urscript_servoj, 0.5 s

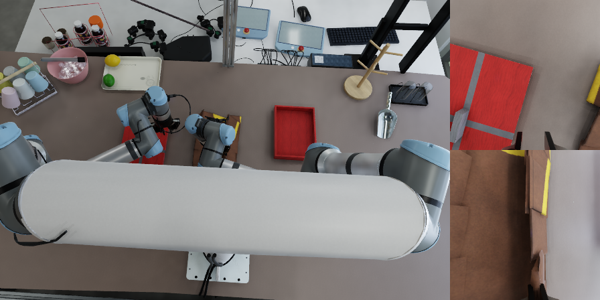R joints 24 -26 69 -115 98 69, 417 2 72, -1 -42 -91, -2 -91 42, 11. L joints -44 -117 -100 -90 -119 -72, 489 269 125, 0 0 -100, 24 -97 0, 30. Camera -140 -2 1443, 39 0 -92, 4 -100 2
servoj([0.4139, -0.4613, 1.1956, -1.9992, 1.7178, 1.2065]) # right
rq_move(224) # right
servoj([-0.7608, -2.0384, -1.7501, -1.5689, -2.0782, -1.2494]) # left
rq_move(167) # left

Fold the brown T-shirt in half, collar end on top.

servoj([0.4138, -0.4666, 1.2027, -1.9960, 1.7180, 1.2073]) # right
rq_move(154) # right
